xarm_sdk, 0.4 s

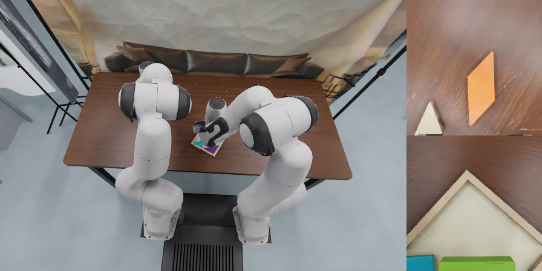R 398 -6 101, 8 3 -100, 25 -97 -1, 48. L 573 315 110, 2 -1 -100, 87 49 1, 40. Camera -190 37 1125, 48 0 -88, 4 -100 2
right.set_servo_cartesian([397.8, -6.4, 100.7, -179.3, -5.0, 14.4])
right.set_gripper_position(518)
left.set_servo_cartesian([572.7, 315.2, 110.1, 179.4, 1.0, 119.5])
left.set_gripper_position(434)

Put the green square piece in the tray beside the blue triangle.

right.set_servo_cartesian([371.7, 15.2, 107.0, -179.7, -5.9, 16.0])
right.set_gripper_position(481)
left.set_servo_cartesian([579.8, 320.4, 101.1, 179.9, 0.0, 121.2])
left.set_gripper_position(453)
